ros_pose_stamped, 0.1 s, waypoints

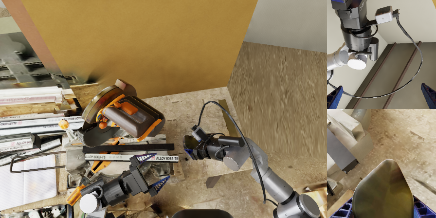R 495 -61 117, 43 59 -68, 76 -64 -8, 67. L 349 70 274, 45 -87 18, 66 47 59, 103. Camera 67 56 1196, 50 0 -87, -1 -100 -1
right_pose: {position: {x: 0.4950, y: -0.0612, z: 0.1166}, orientation: {x: -0.838, y: -0.372, z: -0.347, w: 0.200}}
right_gripper: {position: 0.0669}
left_pose: {position: {x: 0.3486, y: 0.0703, z: 0.2743}, orientation: {x: 0.488, y: 0.413, z: -0.169, w: 0.750}}
left_gripper: {position: 0.1026}

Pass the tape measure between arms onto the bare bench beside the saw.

right_pose: {position: {x: 0.5189, y: -0.0772, z: 0.0829}, orientation: {x: -0.864, y: -0.367, z: -0.311, w: 0.149}}
right_gripper: {position: 0.0500}
left_pose: {position: {x: 0.3482, y: 0.0704, z: 0.2737}, orientation: {x: 0.488, y: 0.414, z: -0.169, w: 0.750}}
left_gripper: {position: 0.1032}
